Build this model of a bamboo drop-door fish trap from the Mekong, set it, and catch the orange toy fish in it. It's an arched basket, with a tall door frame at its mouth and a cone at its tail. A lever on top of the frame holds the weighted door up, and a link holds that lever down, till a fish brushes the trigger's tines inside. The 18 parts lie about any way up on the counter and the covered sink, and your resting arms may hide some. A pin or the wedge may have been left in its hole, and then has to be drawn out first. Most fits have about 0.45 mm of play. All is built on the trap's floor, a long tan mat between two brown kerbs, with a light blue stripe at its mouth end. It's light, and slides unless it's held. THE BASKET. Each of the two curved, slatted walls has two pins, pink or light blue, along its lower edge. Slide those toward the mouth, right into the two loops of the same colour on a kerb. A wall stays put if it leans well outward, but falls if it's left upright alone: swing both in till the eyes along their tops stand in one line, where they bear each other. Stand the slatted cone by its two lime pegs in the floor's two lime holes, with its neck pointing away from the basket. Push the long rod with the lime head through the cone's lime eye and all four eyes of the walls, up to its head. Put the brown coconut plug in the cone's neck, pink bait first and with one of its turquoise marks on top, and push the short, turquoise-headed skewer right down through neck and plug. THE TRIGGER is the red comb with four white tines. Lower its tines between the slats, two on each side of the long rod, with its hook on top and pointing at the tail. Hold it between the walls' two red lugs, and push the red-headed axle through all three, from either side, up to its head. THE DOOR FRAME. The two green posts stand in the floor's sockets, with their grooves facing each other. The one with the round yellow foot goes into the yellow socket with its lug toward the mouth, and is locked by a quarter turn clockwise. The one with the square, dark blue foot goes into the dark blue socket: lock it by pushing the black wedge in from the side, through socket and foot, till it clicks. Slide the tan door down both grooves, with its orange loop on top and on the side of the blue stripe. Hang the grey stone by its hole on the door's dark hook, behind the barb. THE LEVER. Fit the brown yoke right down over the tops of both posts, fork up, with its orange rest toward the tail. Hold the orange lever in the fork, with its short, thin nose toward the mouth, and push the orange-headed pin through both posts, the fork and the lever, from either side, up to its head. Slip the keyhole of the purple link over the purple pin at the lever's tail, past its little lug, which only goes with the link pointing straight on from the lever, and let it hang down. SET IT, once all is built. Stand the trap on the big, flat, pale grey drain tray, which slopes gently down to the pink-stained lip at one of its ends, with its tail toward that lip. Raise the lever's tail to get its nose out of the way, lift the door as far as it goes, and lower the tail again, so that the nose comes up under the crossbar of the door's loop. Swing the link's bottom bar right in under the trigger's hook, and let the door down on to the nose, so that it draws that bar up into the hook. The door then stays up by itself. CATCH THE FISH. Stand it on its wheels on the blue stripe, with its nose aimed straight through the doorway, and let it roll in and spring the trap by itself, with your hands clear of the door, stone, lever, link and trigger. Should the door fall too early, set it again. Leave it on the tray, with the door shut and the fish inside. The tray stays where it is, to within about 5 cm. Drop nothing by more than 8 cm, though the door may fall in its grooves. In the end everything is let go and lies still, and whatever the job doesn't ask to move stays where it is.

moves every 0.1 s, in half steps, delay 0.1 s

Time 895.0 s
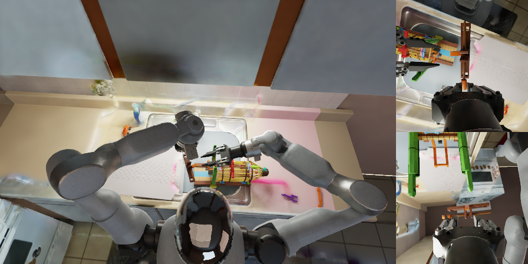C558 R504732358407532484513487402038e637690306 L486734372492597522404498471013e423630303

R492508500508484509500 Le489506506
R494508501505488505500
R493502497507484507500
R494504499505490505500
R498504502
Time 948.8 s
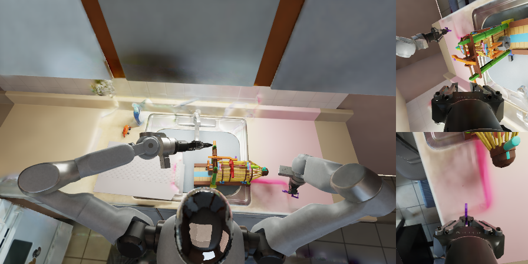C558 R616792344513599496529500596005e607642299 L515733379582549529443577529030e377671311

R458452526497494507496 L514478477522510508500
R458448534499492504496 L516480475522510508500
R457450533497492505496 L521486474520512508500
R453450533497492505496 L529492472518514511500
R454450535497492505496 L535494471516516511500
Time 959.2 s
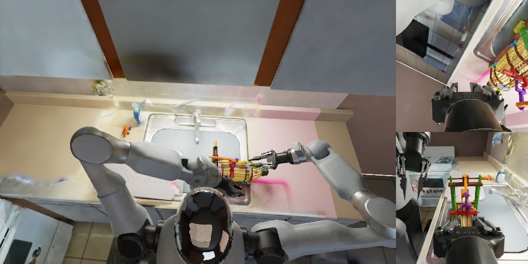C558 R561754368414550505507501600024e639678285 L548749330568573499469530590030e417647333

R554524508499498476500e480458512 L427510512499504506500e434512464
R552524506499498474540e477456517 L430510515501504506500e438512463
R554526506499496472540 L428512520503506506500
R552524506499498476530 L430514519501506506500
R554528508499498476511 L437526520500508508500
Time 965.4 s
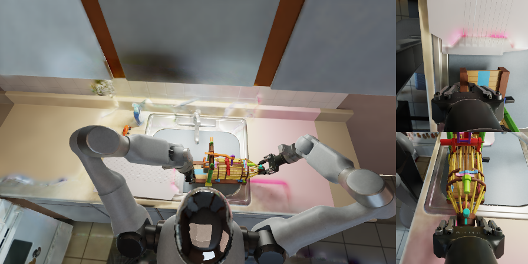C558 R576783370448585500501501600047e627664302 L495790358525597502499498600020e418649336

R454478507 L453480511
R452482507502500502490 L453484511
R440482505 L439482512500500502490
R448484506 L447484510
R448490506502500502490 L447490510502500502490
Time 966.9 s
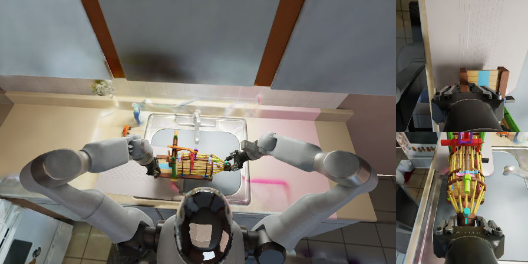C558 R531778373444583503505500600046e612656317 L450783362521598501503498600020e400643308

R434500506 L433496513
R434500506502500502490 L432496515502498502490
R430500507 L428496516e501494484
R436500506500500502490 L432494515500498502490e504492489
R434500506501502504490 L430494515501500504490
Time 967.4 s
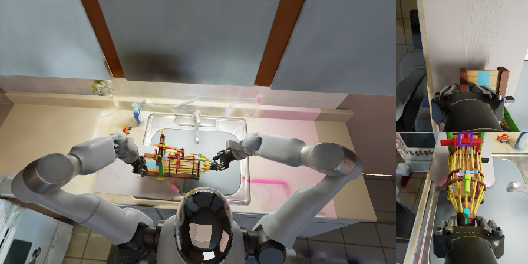C558 R515779374444583503506500600046e604655325 L434783364520598501504499600020e397644303

R428500508e451494532 L426494518
R434498506e450492528 L431496513
R434500508 L431498513502498502490
R429500509502502502490 L426496518e500500498
R444500507 L442496515502500502490e503498504
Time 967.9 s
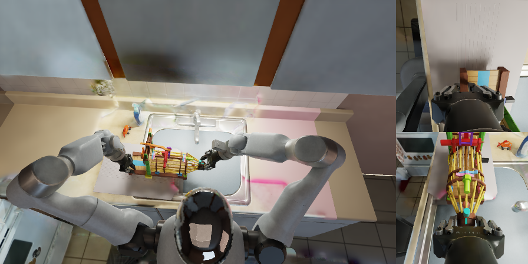C558 R499779375443582504507500600046e594655333 L417782366519598501505498600020e395644301

R446502506 L444500515
R444506507501500504490 L441502513501500504490
R456504506e492522524 L453502511
R465502507e500524520 L461502511
R463502507 L461504509
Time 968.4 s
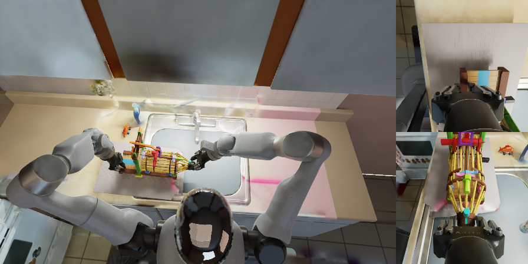C558 R487781375442581504508500600046e587658339 L405783367517599500506499600020e394645302

R462502505 L459504510
R474500505 L473502509
R481502506e510522512 L477502508
R481504506e515528513 L479504508
R480502504 L479506508e502500510
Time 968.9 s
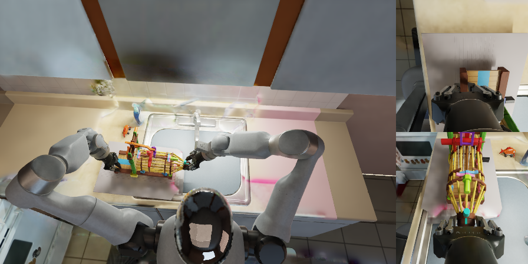C558 R481783376442581505508500600046e586662343 L399784368517599500506499600020e392647302

R485500505 L481504508e504500509
R487500505502502502490 L485502509
R489504504e512522510 L487504509
R491506504e516528511 L489510506
R493504503 L491508506
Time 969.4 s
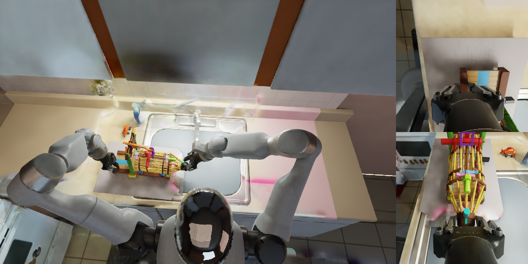C558 R478785376442581505508499600046e587666345 L396786368517599500506499600020e392648304

R495500505 L493502507
R495496507 L493498507
R497494507 L495498507
R497494507 L495498507
R497494505 L495500505
R497494505 L497500505
R498496502
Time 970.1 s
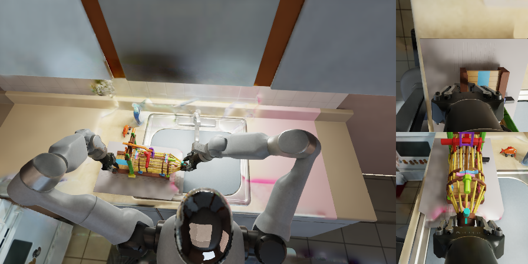C558 R478786376442581505508499600046e588669346 L396787369517599501506498600020e392648304

R498496502
R498498502 L498502500
R498502502 L498504500
R498504502 L498506500
R498508500e513522506 L498506500
R500510500e516526507 L500508500
R500510500 L500508500
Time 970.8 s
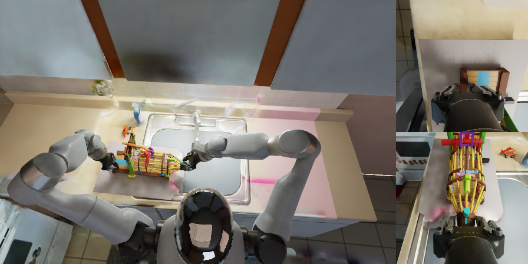C558 R477786376441581506508499600046e589670346 L395787369517599501505498600020e391649305

R500510500 L500508500
R500500500 L500500500
R500500500 L500500500
hold
hold
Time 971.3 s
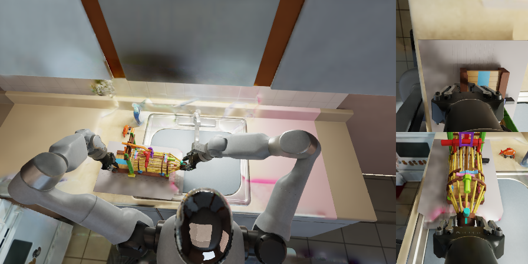C558 R477786377441580506509499600046e590672347 L395788370517599501505498600020e391649305

hold
hold
R502502498500500500519 L502502498500500500514
R502502498500500500519 L502500498500500500510
R500502498500500500517 L502502498500500500508
R502504498500500500506
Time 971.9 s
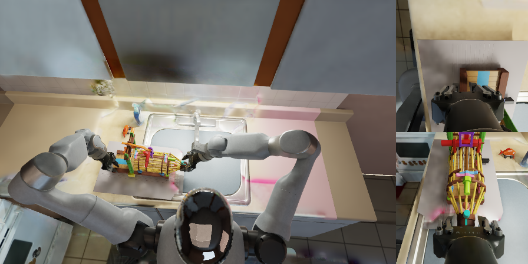C558 R477786377441580506509499600061e590672347 L395788370517599502505497600027e391649305

hold
hold
hold
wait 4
R508490500 L496484501
R514478499 L494468501
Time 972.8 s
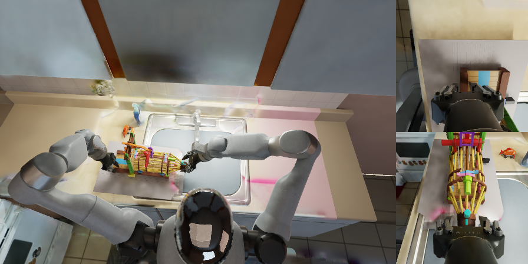C558 R477786377441580506509499600064e590672347 L395787370517599501505498600028e391649305

R520468500 L493456516498498502500
R522466500 L491452528497496505500
R524466499 L498460551495496505500
R524468499 L502470567491496506500
R516478499 L502482553495498505500e529500556
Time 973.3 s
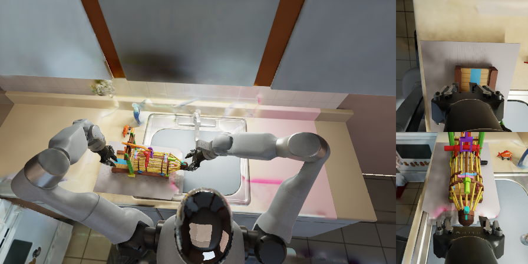C558 R482779376440580506509499600064e595668342 L395778376515599497503502600028e395647308

R506490501 L507490558497498505500e533502557
L516498562493498503500
L520498574493500505500
L524500575494502503472
L532504571496504501472
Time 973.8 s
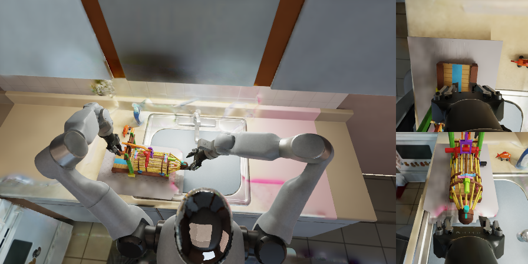C558 R483777376440580506509499600064e597667340 L399777390512599491501509600023e403650324

L533506569496504499481
L539512564496504499500e544532569
L540522562495506497500e546536569
L534524551495506497500
L528532541498506498500
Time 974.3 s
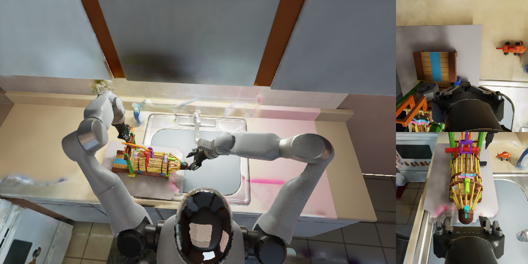C558 R483777376440580506509499600064e597667340 L409781405513598486505514599000e411658340

L526534532500506498500
L526532521
L517528513
L514526508500502498500e518514519
L509524502e517512517
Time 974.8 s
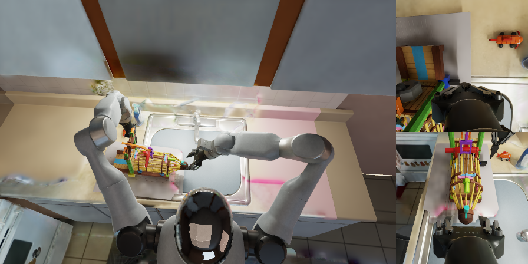C558 R483777376440580506509499600064e597667340 L414789410515598484508515599000e414665348

L502520502
L502512502
L504510499
L506510499
L506514497
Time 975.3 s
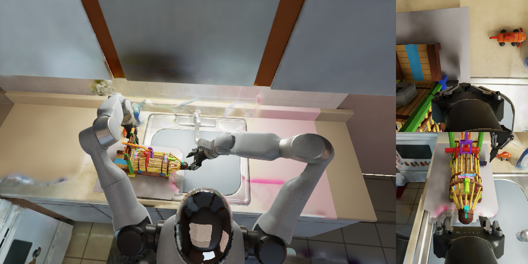C558 R483777376440580506509499600064e597667340 L415793411515598484509515599000e416667350

L504514497
L504514497
L504508497
L504502497
hold
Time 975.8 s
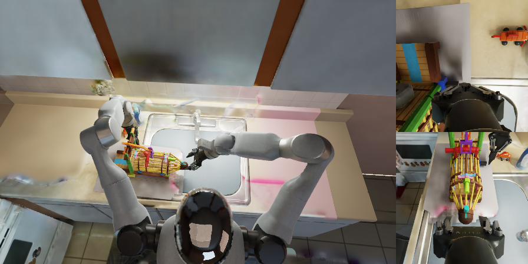C558 R483777376440580506509499600064e597667340 L415796410515598484509515599000e416668351

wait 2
L501498496
L500498490
L499496486
L499496486
L500496490
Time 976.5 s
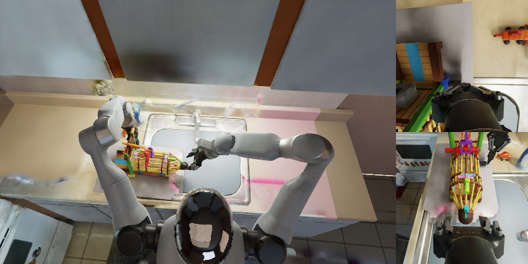C558 R483777376440580506509499600064e597667340 L415795408515598484509515598000e416667350

L500496492
L499498492
L499500492
L498500490
L498500490
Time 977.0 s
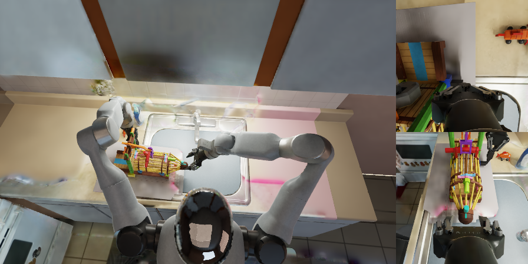C558 R483777376440580506509499600064e597667340 L416794407515598485509514599000e416665348

L500500498
L499502504
L500500508
L500498512
L503498516
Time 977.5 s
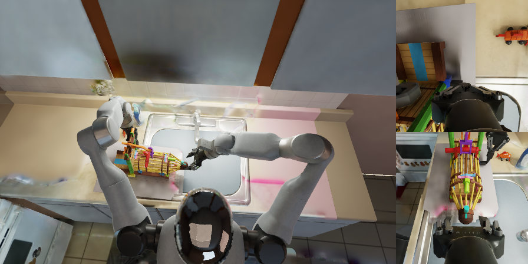C558 R483777376440580506509499600064e597667340 L415794407515598484509515598000e416666349

L503498514
L501498508
L501500504
Le509502506
hold
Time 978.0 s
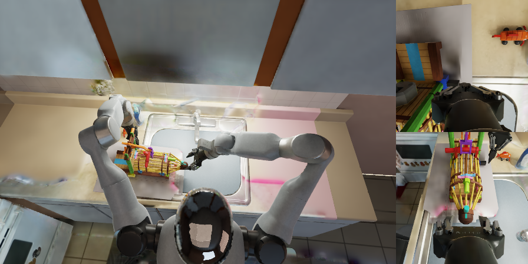C558 R483777376440580506509499600064e597667340 L416794409515598484509515599000e417667350

hold
hold
hold
hold
R496474501500500500460 L497484505
R494448501500500502460 L495468507
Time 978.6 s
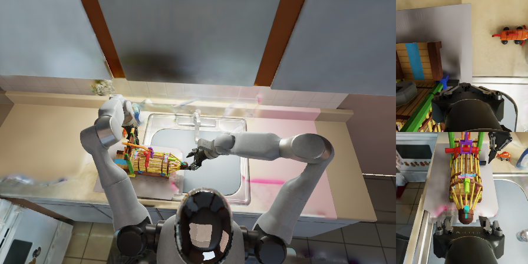C558 R483777376441580506509499600059e597666340 L416793409515598484509515598000e417666350

R472424505502500510471 L485454507
R460418505503502516490 L478448502
R448430504504502520500 L468454492502498500500
R442444505502502520500e494496501 L465460486504498499500
R439454501500502520500e487498507 L463466478504500497500
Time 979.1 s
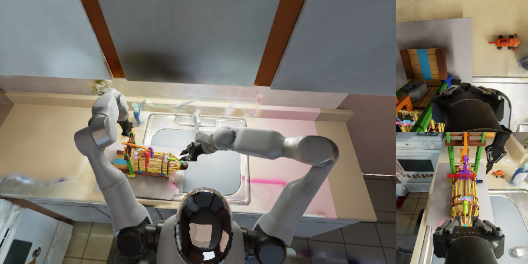C558 R475760377432573507510499600025e598663337 L410783409515598485509514599000e415662346

R464476503502500512500 L479480484e495482485
R462476501503500514500 L480478479502500500500e496476478
R445470502501502518500 L474470470504500499500
R435464500500502522500 L467460466506498499500
R457478500501502514500 L478476472
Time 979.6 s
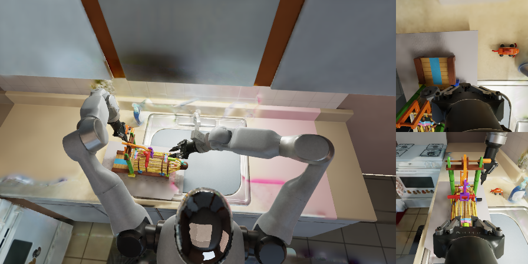C558 R462751377422562509511499599025e595664339 L403775404516598489509510599000e412656338

R460486502500502510500 L490468469504498497540
R449482501501500514500 L491454461506500497540
R445482500501500514500 L486448460506498497540
R458492502500502510500 L496448460506498497524
R465498500499500506500 L500444455506498497511
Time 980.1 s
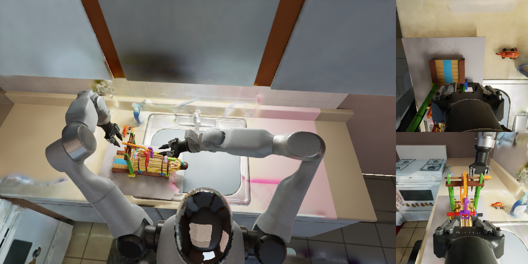C558 R450746378416553511512499599025e592668344 L399765396518598493507505600042e408647326

R470504502499500506500 L504442456
R482502501 L514448457504500499500
R494502499 L521454461506500499500e498470435
L522462465e497478442
L514480477
